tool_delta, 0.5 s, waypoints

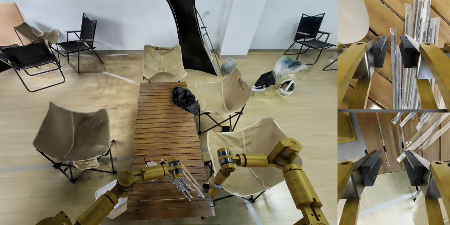R 248 1116 386, -10 99 2, 13 -1 99, 35. L -17 1212 585, -16 95 28, 74 -7 67, 20. Camera 1252, 1 71 70, 100 -2 0

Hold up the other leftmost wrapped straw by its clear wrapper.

R500500500500500500501 L502503519500500500501
